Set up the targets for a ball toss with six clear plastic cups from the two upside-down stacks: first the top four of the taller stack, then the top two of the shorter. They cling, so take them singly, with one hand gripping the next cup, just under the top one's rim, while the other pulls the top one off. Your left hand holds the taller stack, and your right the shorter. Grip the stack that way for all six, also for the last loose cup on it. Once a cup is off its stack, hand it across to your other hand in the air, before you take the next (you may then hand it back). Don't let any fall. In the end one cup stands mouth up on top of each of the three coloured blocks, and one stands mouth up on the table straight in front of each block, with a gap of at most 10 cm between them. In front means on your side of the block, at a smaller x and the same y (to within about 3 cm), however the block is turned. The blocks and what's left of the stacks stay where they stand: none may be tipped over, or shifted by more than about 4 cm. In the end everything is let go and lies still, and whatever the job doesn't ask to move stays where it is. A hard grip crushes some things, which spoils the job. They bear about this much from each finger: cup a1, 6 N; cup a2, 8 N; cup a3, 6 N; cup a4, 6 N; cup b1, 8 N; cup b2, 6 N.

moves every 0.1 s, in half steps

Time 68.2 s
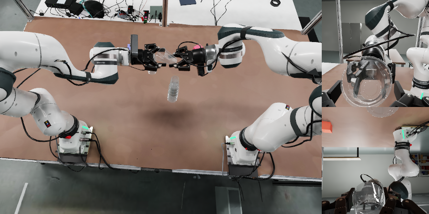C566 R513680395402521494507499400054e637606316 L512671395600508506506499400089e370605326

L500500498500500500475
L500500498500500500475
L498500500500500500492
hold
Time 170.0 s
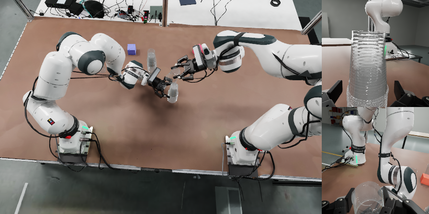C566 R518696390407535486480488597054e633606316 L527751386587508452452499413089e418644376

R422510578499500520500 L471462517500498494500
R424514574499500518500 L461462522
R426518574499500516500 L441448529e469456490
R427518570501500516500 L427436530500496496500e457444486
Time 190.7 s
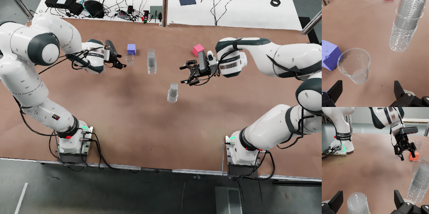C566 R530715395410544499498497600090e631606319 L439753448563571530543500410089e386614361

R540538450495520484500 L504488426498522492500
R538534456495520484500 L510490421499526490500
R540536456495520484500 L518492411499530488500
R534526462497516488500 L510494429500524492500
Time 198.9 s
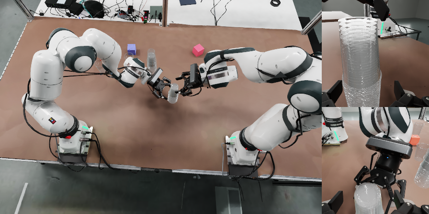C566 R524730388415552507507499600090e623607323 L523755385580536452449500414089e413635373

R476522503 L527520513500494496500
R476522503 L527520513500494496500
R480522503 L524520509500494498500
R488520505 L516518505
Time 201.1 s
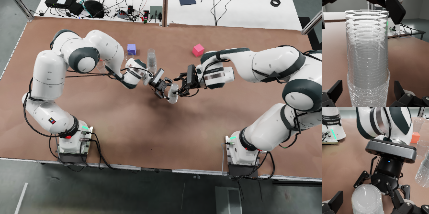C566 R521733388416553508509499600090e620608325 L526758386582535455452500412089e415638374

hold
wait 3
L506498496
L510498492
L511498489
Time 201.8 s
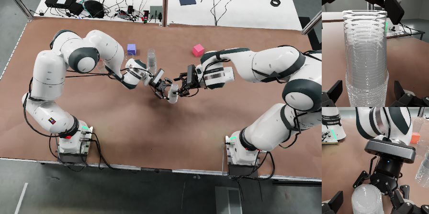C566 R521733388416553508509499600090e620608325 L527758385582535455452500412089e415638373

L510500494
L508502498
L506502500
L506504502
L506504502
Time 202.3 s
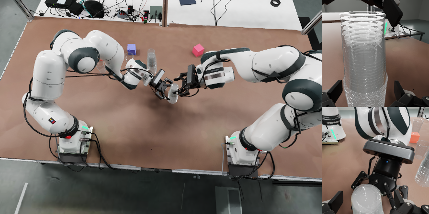C566 R521733388416553508509499600090e620608325 L527757385582535455452500412089e415638373

L504502502
L504502500
L504502500
L504502500
hold
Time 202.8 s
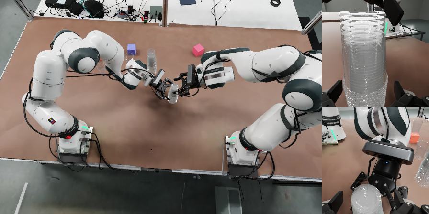C566 R521733388416553508509500600090e620608325 L527758384582535455452500412089e415638373

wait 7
R500502496
R502502494
R502502494500500500464 L500502502500500500477
R502502494500500500464 L500502502500500500477
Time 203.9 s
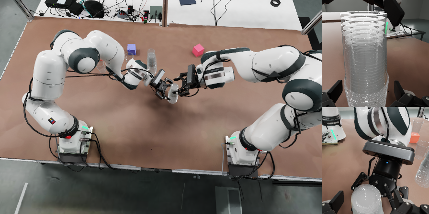C566 R521733388416553508509500600080e620608325 L528757385582535455452500412081e415638373

R502502494500500500466 L500502500500500500477
R502502494500500500482 L502502500498500500493
R502502494
R502502496 L502502494
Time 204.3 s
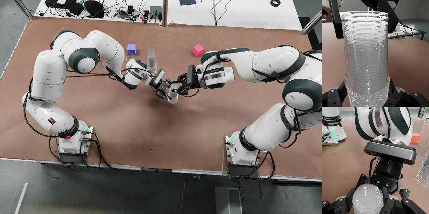C566 R521733388415553507509500600053e620608325 L528757385582535455452500412069e415638373

R502502496 L500502496
L500502496
hold
hold
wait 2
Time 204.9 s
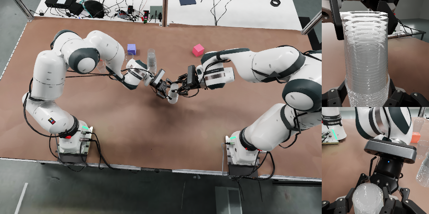C566 R521733388416553507509500600053e620608325 L528757385582535455452500412069e416638373

hold
hold
hold
hold
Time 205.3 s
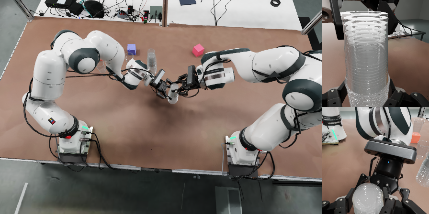C566 R521733387415553508509500600053e620608325 L528757385582535455452500412069e416638373

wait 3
R500504502
R500506502498500498500
R498510502
R498514502
R498514502
R498514502
R498514502
R498514502
R498514502
R498512502
R498510502
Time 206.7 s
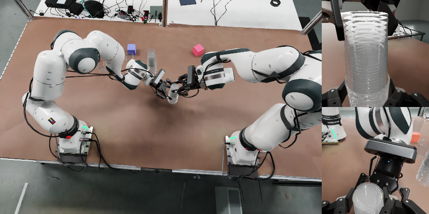C566 R521733387416553508509500600054e620608325 L528757385582535455452499412069e416638373

R498508502
R496508502
R498508502
R498506502
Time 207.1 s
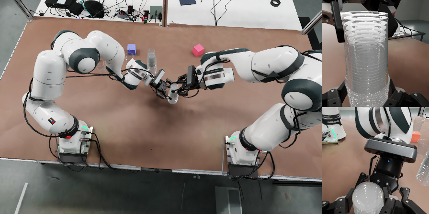C566 R521734387416554508509500600054e619608325 L528757385582535455452499412069e416638373

R498504502
R498504502
hold
hold
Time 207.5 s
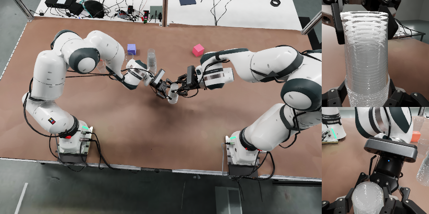C566 R521734388416554507509500600054e619608325 L528757385582535455452499412069e416638373

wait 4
R502498500
R502496500
R512470491502502504500
R521444483504502508500
R521434483506502508500
R521426483506502510500
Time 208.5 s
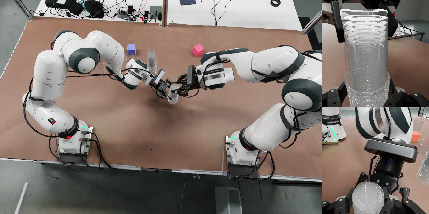C566 R521733387416553508509500600054e620608325 L528757385582535455452499412069e416638373

R519420483509502512500
R517422483509502512500
R515424483508500510500
R513426485508500510500
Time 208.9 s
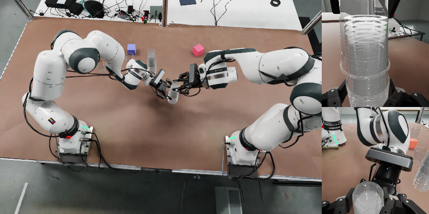C566 R522727387414550510509497600054e624607321 L528757385582535455452499412069e416638373

R511424485509500512500
R511422485509500512500
R513420485509500512500
R513416485511500513500
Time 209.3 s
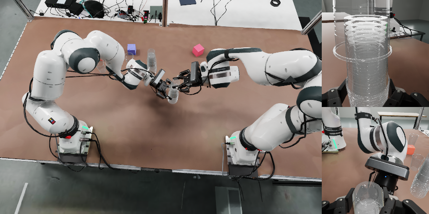C566 R521720388412546511510494599054e628606317 L528757385582535455452499412069e416638373

R515410483511500513500
R515406481513500515500
R517402481513500515500
R519400479513500515500
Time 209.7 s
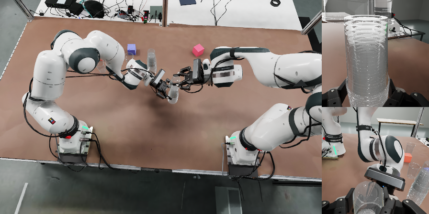C566 R521711388410542513510491599054e633606313 L528757385582535455452499412069e416638373

R519420479511500513500e561504429
R519440479506500510500e549506439
R519458479504500506500
R517468483
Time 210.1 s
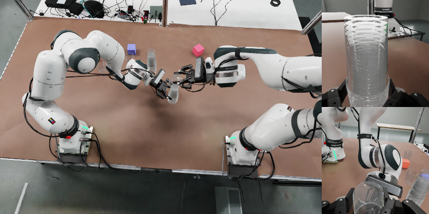C566 R522706387409539514510488599054e637606309 L528757385582535455452499412069e416638373

R515472483
R515472485
R513470487
R509470490502500506500
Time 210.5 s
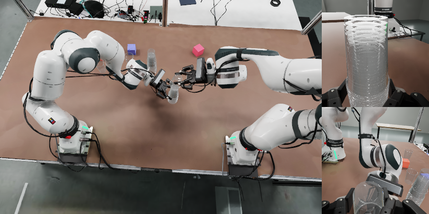C566 R523705386409538515511488599054e638606307 L528757385582535455452499412069e416638373

R506474494
R502484496
R500494498
hold
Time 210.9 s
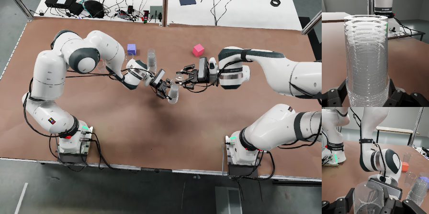C566 R524702385408536515511488599054e641606304 L528757385582535455452499412069e416638373

R496506502
R496506504
R496506504
R496506504
R496506504
R496506504
R496506504
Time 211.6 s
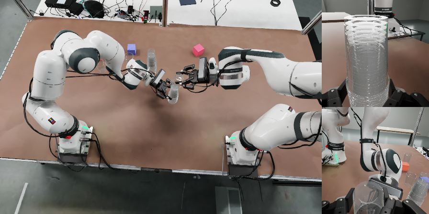C566 R524702385408536515511488599054e641606304 L528757385582535455452499412069e416638373

R496504504
R496502506
R496498506
R496498506
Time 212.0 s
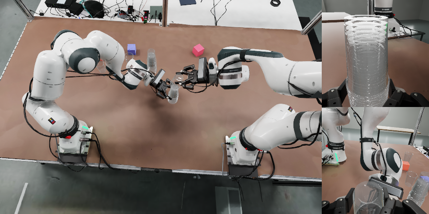C566 R524703385408536514511488599054e640606304 L528757385582535455452499412069e416638373

R498498504
hold
hold
hold
hold
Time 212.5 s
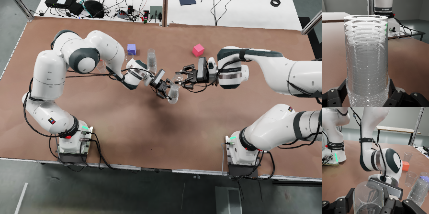C566 R523703385408536514511488599054e640606305 L528757385582535455452499412069e416638373

R497478512502500504500 L500502500500500500521
R493456522502500508500 L500502500500500500521
R484444547505500516500 L500502500500500500521
R479442565503502522500 L504490498500502496508
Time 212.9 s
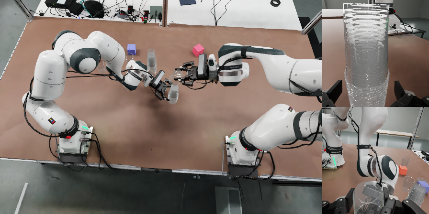C566 R522697389406532515511487599054e640606306 L527761385581537455453498412090e416639374

R476450577503502526500 L508476500500502494500
R472460585505502526500 L498462508502502494500
R466466590507502526500 L485454513502502494500
R463466592509504528500 L469450516
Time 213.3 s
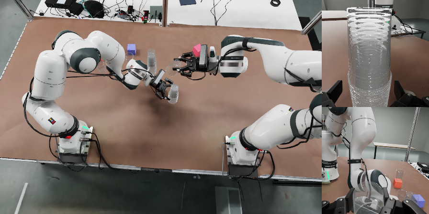C566 R519689400403519515513488598054e636606312 L527759386582536455452500412089e416639374

R469476570507504520500 L467456512
R469474568507506520500 L451442514
R469468568507506522500 L437432517
R475468555507506520500 L440434511
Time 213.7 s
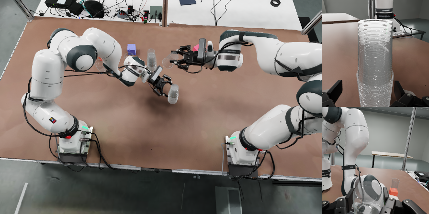C566 R515685410402509515514488598054e630606319 L523754391582535455452502412089e412636374

R484480539479508519500 L439420515500500500500
R489490523449508519500 L441412513502500498500
R493492510437508517500 L444412511502500498500
R494490506425508518500 L447402513506498498500
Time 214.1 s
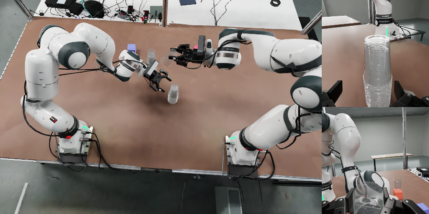C566 R514685413401506516516511598054e627607322 L518745395583535456452505413089e407630372

R494488504415508518500 L449396513506498498500
R494490504407508521500 L451390512508498496500
R494492502431506515500 L458410504
R494492500431506515500 L458410504506500496500
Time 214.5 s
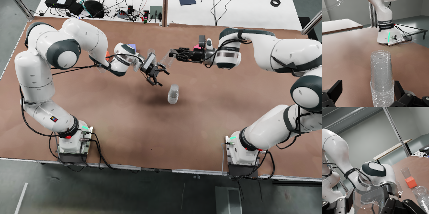C566 R515684414401505516516551584054e628607322 L514733399584535458452510413089e401623367

R492494498423506516500 L458408506506500496500
R492494498411506518500 L457400512508498496500
R492494498433506515500 L462416508
R490496497431506515500 L460410506504498496500
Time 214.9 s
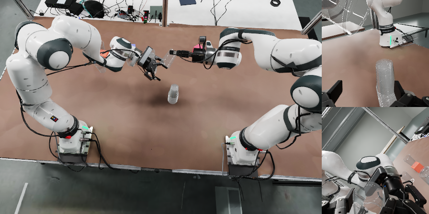C566 R515684414401505516514580558054e628607323 L511723403585535460453516413089e397618362

R490496497423506516500 L458406504506498496500
R490496497411506518500 L456398510508500494500
R490496497433504515500 L462414506504498496500
R490496497431504515500 L460410506504498496500
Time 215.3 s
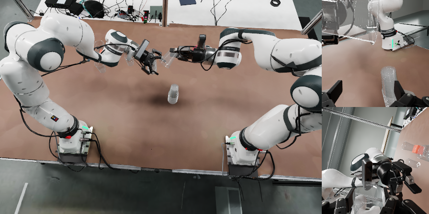C566 R515684414401505516509597522054e628607323 L508712407586534462453521414089e392615358

R490496497423506516500 L460408506506498496500
R490496497411506518500 L458398508508498494500
R488496495431504513500 L464416504504498494500
R490496495429504516500 L462412504504498494500
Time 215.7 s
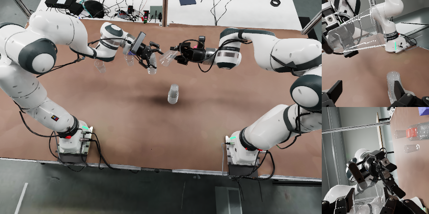C566 R515684414401505516502598483054e628607323 L505701411587534464455527415089e388612353

R490496497423506516500 L460410504506500494500
R490496497411506518500 L458400508508500494500
R490496497433506513500 L464414504504500496500
R490496497431506515500 L466408508506498494500
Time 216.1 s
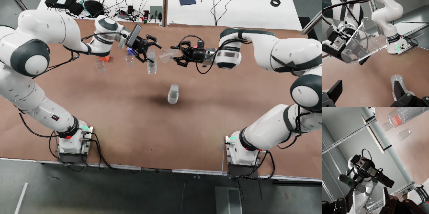C566 R515684414401505516496584446054e628607323 L501691414588533466455532417089e384609349

R490496497423506516500 L468404510506498494500
R490496497409506519500 L467396514508498492500
R490494497433506515500 L470412509504500494500
R490494497423506516500 L470410509504500494500
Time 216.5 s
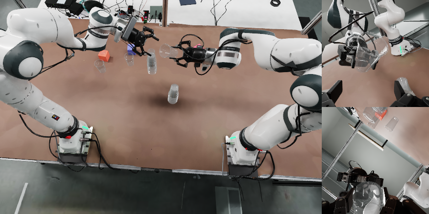C566 R515684414401505516490556418054e628607323 L498681417589533468457537418089e381608345

R490494497409508519500 L471406511506500494500
R490494497427506516500 L496430500504500494500
R490494497456506510500 L519456487
R490496497480504507500 L545484472
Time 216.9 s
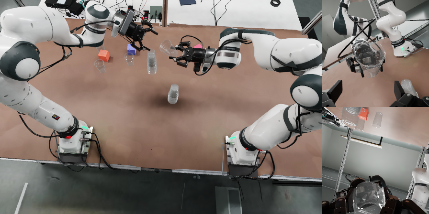C566 R515684414401505515487527405054e628607323 L497674418589532469457541420089e380607343

R490496499490504504500 L560498465
R490496499494504504500 L567502471
R490494499496504504500 L563502479496496496500
R492496496 L548494492494494494500
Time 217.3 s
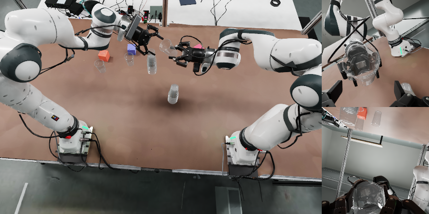C566 R514684413401504516485524404054e628607323 L504676413588534467455541421089e382607343

R494498498 L542490500494494494500
L538488502494494492500
L538486502494494492500
R504502502 L538486500494494492500
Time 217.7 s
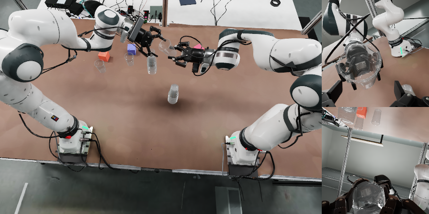C566 R513683413401503516485523404054e627607323 L507678412588535467454541421089e383608344

L538486500494494492500
L538486500494494492500
L538486500496494492500
L534486502496494492500
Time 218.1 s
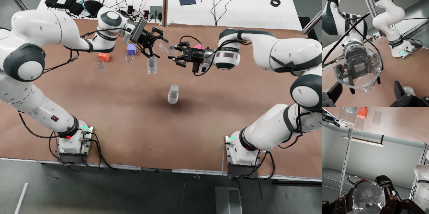C566 R514684414401503517484523404054e627607323 L510679411588534467455540421089e384608345

L528484505496494492500
L522482505496494492500
L518480507496494492500
L518480507496494492500
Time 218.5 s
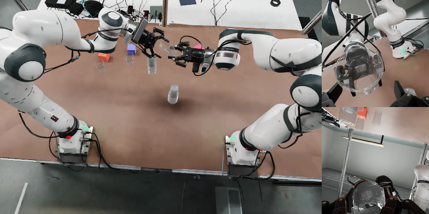C566 R514684414402504517484523404054e627607323 L512678411589533468456540420089e385608345

L514484505496496494500
L510492503
L504496502
hold
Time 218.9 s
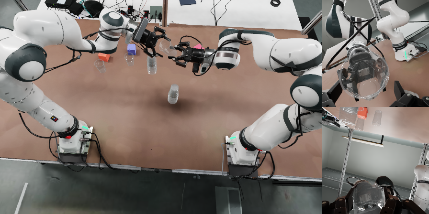C566 R514684414402504517484523404054e627607323 L514676411590531469458540419089e385609345

hold
hold
hold
hold
